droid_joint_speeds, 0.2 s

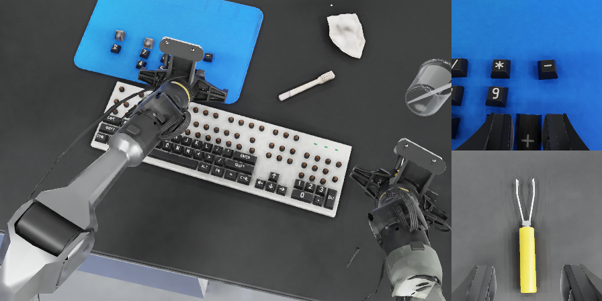R joints 11 110 -71 -35 30 56, 464 -266 74, 55 -19 -81, -30 -95 1, 37. L joints -19 140 -113 31 25 -38, 614 138 47, 74 -1 -67, -7 -100 -5, 16. Camera 114 -38 990, 36 8 -93, 21 -98 0

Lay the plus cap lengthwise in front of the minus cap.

[0.04, -0.09, 0.02, 0.03, 0.08, -0.01, 0.61, 0.00, 0.00, 0.00, 0.00, 0.01, 0.00, 1.00]
